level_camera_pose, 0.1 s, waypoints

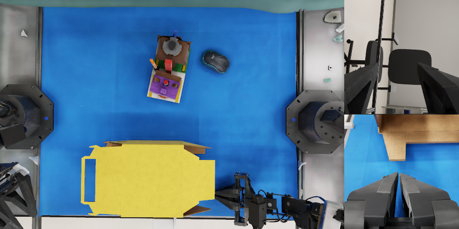R 144 700 -244, -91 41 1, 2 1 100, 0. L -287 422 -192, 66 17 -73, 6 -98 -17, 41. Camera 722, 0 100 2, 100 0 0
R536675189409541501502501600000 L428605202566517427506402483041

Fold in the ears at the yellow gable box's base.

R536675190409541502502500600001 L431610199567520429506402479040
